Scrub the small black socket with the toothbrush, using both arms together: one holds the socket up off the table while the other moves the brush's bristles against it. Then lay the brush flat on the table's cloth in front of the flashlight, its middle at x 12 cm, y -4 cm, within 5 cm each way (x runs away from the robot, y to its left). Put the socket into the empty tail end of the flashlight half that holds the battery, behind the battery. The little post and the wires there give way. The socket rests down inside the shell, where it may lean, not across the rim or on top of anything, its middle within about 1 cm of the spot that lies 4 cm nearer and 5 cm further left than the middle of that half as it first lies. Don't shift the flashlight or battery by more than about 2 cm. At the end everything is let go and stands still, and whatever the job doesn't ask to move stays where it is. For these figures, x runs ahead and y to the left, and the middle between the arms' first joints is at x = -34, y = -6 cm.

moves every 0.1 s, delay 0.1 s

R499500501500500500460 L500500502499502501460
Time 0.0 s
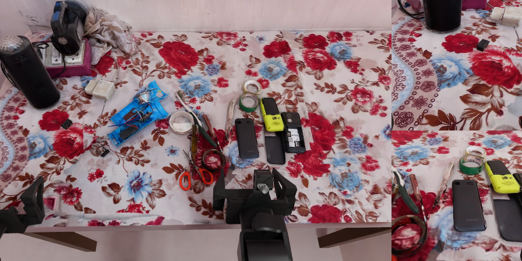C560 R529629301500536593600498500100e542627181 L412632297498537593600500502099e403627177

R498500503499499500460 L501497504500505503460
R497500506498498500460 L502497508499510506460
R497499508498497499460 L501497512497513510475
R495496513498496499469 L501496516497515512491
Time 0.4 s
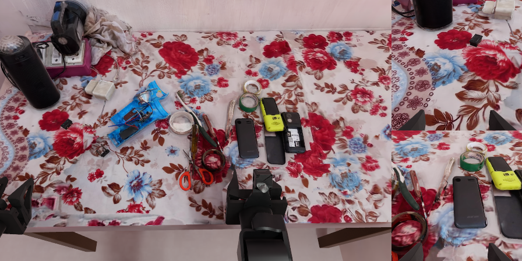C560 R528629302499539592600497502034e542627183 L413633299505541591599507491042e397626179

R494499515496495499484 L502495516497517511500
R493501516494494499500 L501498515496517511500
R492501518494493498500 L499498515497516512500
R493501519494493498500 L501498515497516511500
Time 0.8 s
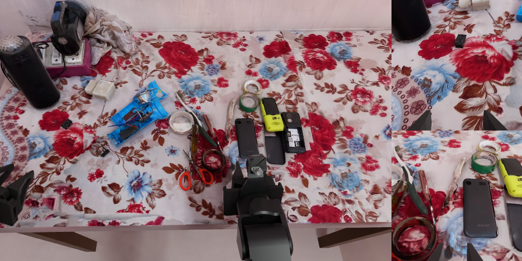C560 R526629306494544589600497508017e544627189 L414632303518547587594518470040e386622187

R493502519494493498500 L502499514496516511500
R493502519494493498500 L500499515496516512500
R493502518493493498500 L500499515496516512500
R494501519493494498500 L499499515496516512500
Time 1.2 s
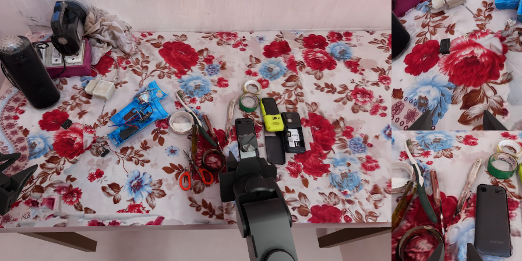C560 R523630312487553584598496518017e547625198 L415632308530555578580529448040e375615198

R494501519494494498500 L500499515496516511500
R493502518494493498500 L499499515496515511500
R494503518493493498500 L499499515496515511500
R495502518493494498500 L499500514496515511500
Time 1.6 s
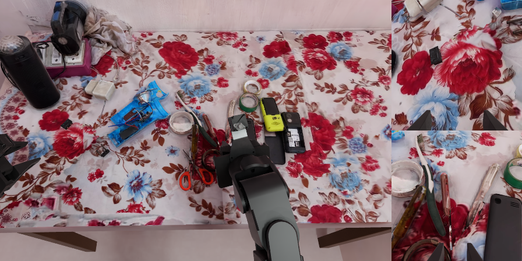C560 R519630319480561576596496529017e549622209 L417632313538566564558537428040e368606213

R494502519493494498500 L498500514496515511500
R493502518493493498500 L498500514496516511500
R494503518493494498500 L496500515496515512500
R496502518493494498500 L496500515495514512500
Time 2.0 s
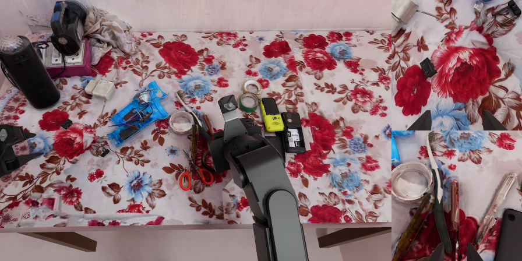C560 R516630324475568569593496536017e550619218 L418632317542574552537539416040e365597224

R495503518493494499500 L497499515495515512500
R496503518493494498500 L498499515496515511500
R496503517493494498500 L500499515495515511500
R496504515494495498500 L500501513495515511500
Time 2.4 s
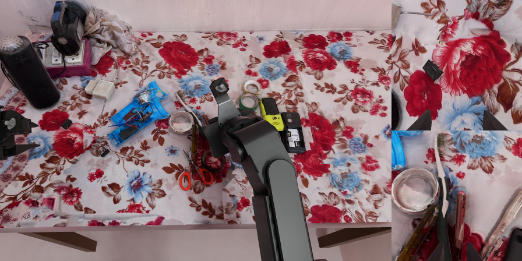C560 R513630330471574561589498545017e550615228 L416631322538584539511538408040e366586238

R497505513494496498500 L505500514495516510500
R496508509495496499500 L506499513495516511500
R495508507496497499500 L504499513495516512500
R495510504497498500500 L504498513495516511500
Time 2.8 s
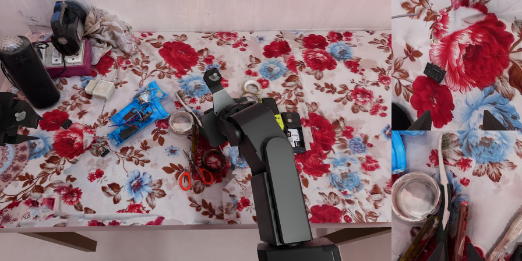C560 R511632334469578554587499550017e550611234 L416632327533591525485531406040e371573251

R494510502 L502500512495516512500
R494511500 L501500512495515512500
R494511499 L501500512495515513500
R494512498 L501502512496513512500e542468524
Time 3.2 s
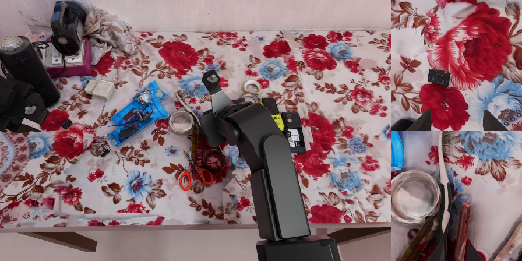C560 R511635334469579553586500551017e550610235 L417632331522597510456519412040e383557264

R493513498 L502504511497511510500
R493513497 L499507507498506507500
R493510497 L498508505499501505500
R494508498 L500507503
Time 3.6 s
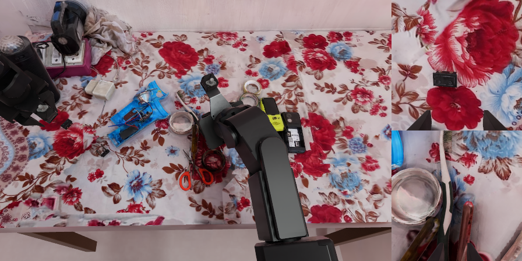C560 R510637334469579553586500551017e550611235 L418634335515599506446513416040e395551270

R494507498 L502507503
R494507498 L504505502500501501500
R494507498 L503507500
R494507498 L503509499
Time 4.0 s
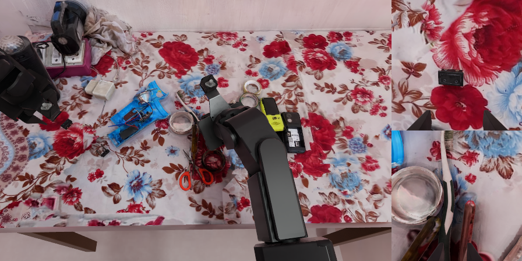C560 R510638334469579553586500551017e550611235 L419635336514599507446513417040e398551271

R494507498 L503508498
R494506498 L503505498
R494506498 L502502498
R495506498 L501501499
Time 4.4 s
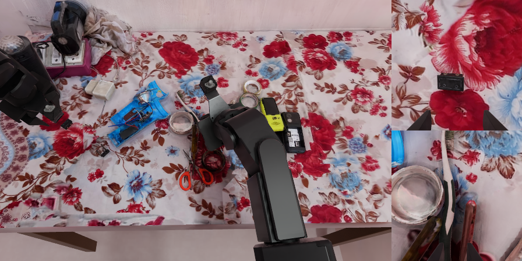C560 R510638334469579553586500551017e550611235 L419637336514599506446513417040e399552272

R496504499 L502501498
R498502499 L502501498
L502501499
L502501499
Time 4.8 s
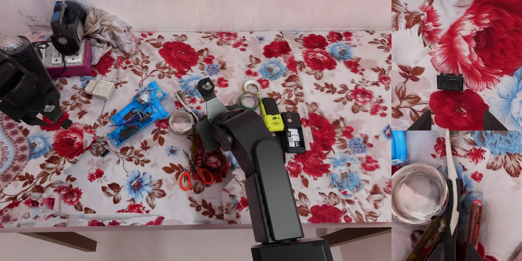C560 R508639333468579552586500551017e549611235 L419637336514599506446513417040e399552272

L501501499
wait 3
R500501499 L501502500
R501503498 L502504500
R501506496 L504509501499501500500
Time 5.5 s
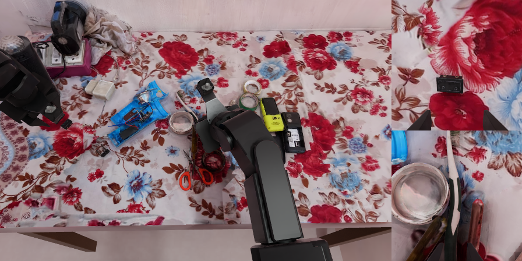C560 R508640333468579552586501551017e549611234 L420637336514599506446512417040e400553272

R503508495 L503513502
R503505497 L500509501
R503504498 L499508501
R504503500 L498506503
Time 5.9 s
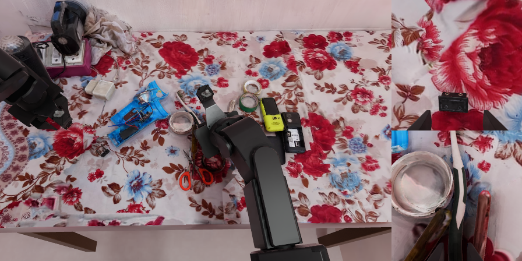C560 R508643332468579552586501551017e549612233 L422641336514599505444512418040e404555272

R504504499 L499507502
R505507499 L501507500
R505509499 L499506501
R505508499 L498504502
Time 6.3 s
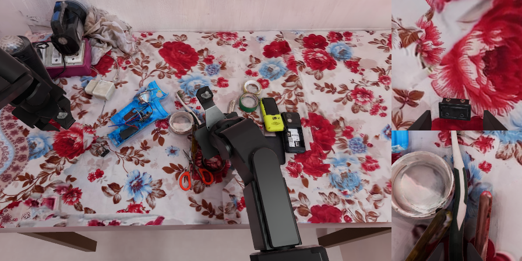C560 R508644332468579553586501551017e549613232 L422644337514599505445512417040e407556273

R505507499 L499503502
R505506500 L499504501
R505505500 L499504501
R505504500 L498503500
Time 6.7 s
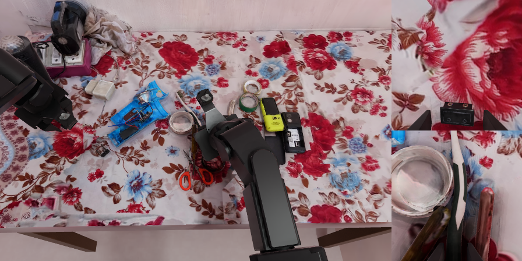C560 R508646331468579552586501551017e549613232 L423645337514599505445512417040e409557273

R504502500 L498501501
R504501500 L498499501
R504501500 L498499501
R504501500
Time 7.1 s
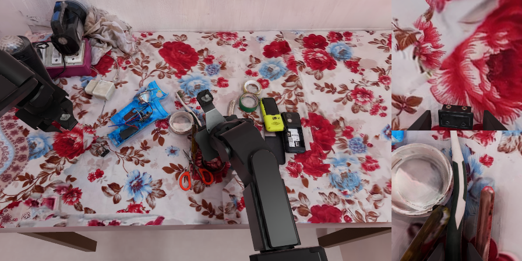C560 R508646331468579552586501551017e549613232 L423646337514599505445512417040e410557273

R504501500
R503501500
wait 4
R501500500500500499482 L499499501501500500460
R501499500500500499482 L499499501501501500460
R500499500500500500486 L503500500500501499474
R500499501500500500486 L502500500500500500476
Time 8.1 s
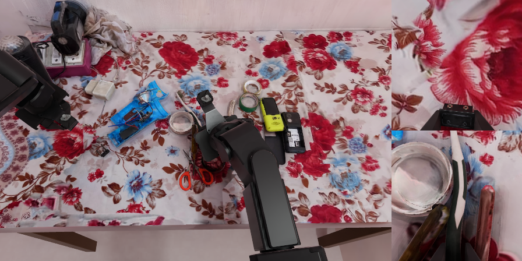C560 R508646331468579552586501551014e549613232 L423646337514599505445512418025e410557273

R500499501500500500486 L500500500500500500476
L500500500500500500476
R500496500 L500497500
R500492500 L501494500
R498479499502499499490 L503487499500499499490
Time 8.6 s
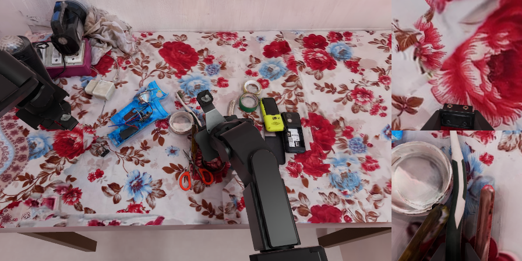C560 R509646331469580551586500551014e549613232 L423646337513599505444511418025e409557273

R497468498505498497490 L501479499500497499490
R493454497511496495490 L506471498501492498490
R492448494515495492490 L512468496502489498490
R490455490516494489490 L520469491501488497490
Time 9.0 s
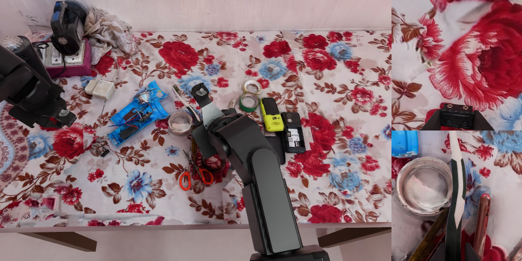C560 R507636330472578555584492554014e550613231 L422639335510599505453509412025e403555272

R487462488517493489490 L523471490501486496490
R487477487517492489490 L523477489501484495490
R488488486516492488490 L521486485500484494490
R489495485515493488490 L520490485499483494490e497555480
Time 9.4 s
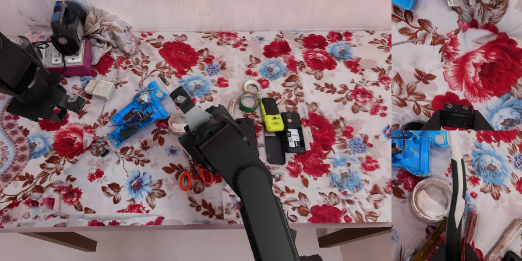C560 R503625326480567571574463556014e552614227 L427628331505599510475511404025e394564267

R487495485515493489490 L524488487500482494490e500544482
R486494485515493489490 L521489489501483498490
R487495485515493489490 L519491485500485498490
R487495485515492489490 L518491485501485499490
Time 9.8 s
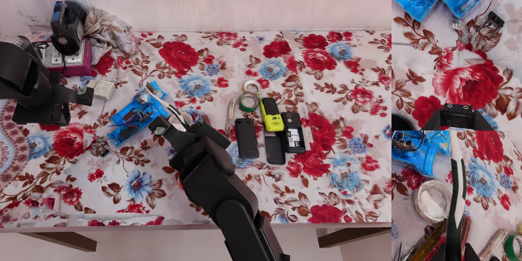C560 R500624322483555582563442552014e555615222 L434623327508599510500510401025e392577261

R488496485514492489490 L516487487502486501490e478487498
R488496485514493489490 L509489486502487503490e475479500
R487496486515493489490 L507486488503487504490
R486497485514492489490 L514483487503487501490
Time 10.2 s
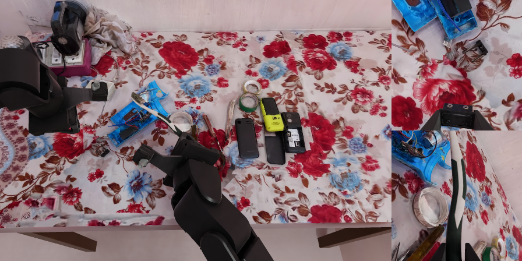C560 R496624317483539590547422542014e558616219 L441621322506599511526509404025e386575260

R487498485513493489490 L518485485502487500490e491476506
R488496485514493489490 L514486485501487502490e493472508
R487497485514493490490 L510484487502487503490
R487498485514493489490 L514486486501487501490
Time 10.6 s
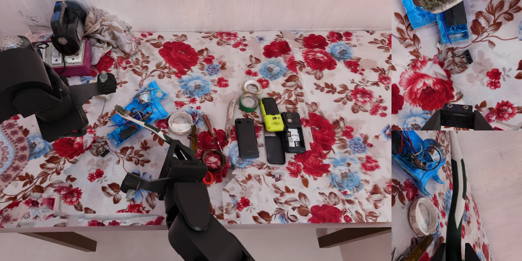C560 R491622313480523595529408528014e560616216 L446615317502599514548511413025e383568262

R489500486513494489490 L515490485500488500490e502477508
R494502491507496494490 L507492491501494502490
R495505492506496494490 L503495495502496502490
R496503492509496491490 L502502494500494500490e501487504
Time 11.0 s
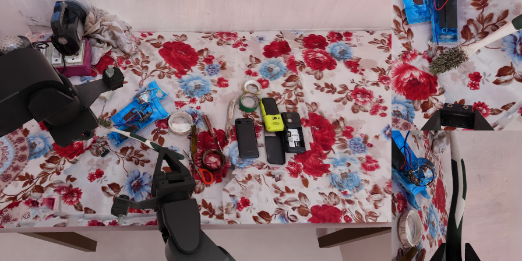C560 R487620308474508596517402513014e561616215 L451611313500599514562511422025e384561264

R495505491507496492490 L504504494500496500490e502483505
R497506493505497494490 L499503497
R497504494506498494490 L498502501
R497503494506498494490 L498506500e501487503
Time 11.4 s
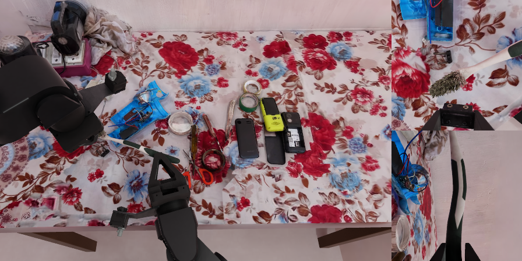C560 R484620305470499595507400501014e563615215 L453613312499599514565511425025e385557266

R497505494505497495490 L497508499e502482504
R498504495504497495490 L494505501500500503490
R499505496504498495490 L496503502
R500503497503499497490 L497504500
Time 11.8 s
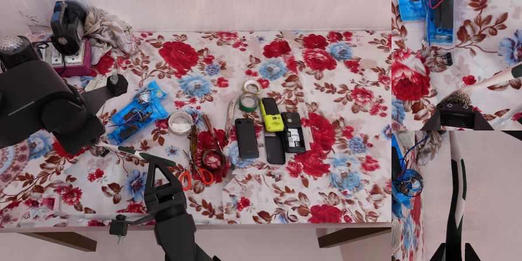C560 R482620303466493594500400493014e563615215 L453615312499599515565512425025e386553267

R502504499 L498503499e501491502
R502502500 L498502499e501491502
R502502500 L496499502
R502501500 L497499502
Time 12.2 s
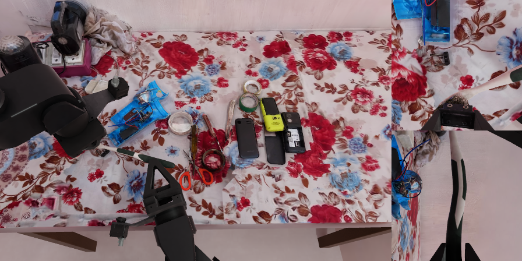C560 R482620303465492593499400491014e563615215 L453616311499599514565511425025e386552267

R502501500 L497500501
R502501500
L498500501
hold
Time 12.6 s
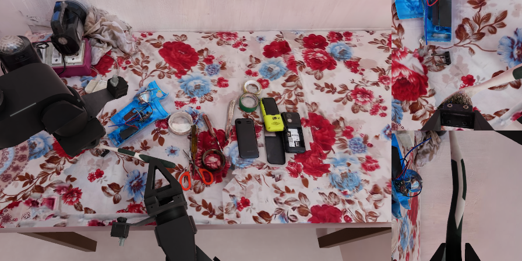C560 R483621303465493593498400491014e563615215 L453616311498599514565511425025e386552267

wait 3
L498502501
L497503502
L496507502e502491502
L496511502e504489503
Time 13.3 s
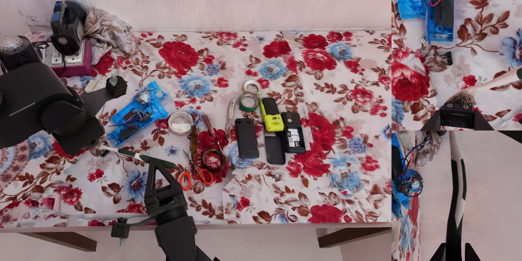C560 R483621303465493593498400492014e563615215 L453617311500599514565510425025e386551267

R493500502 L495509502
R485500505 L498507502
R493498502 L500505500
R502496498 L501504499e505491503
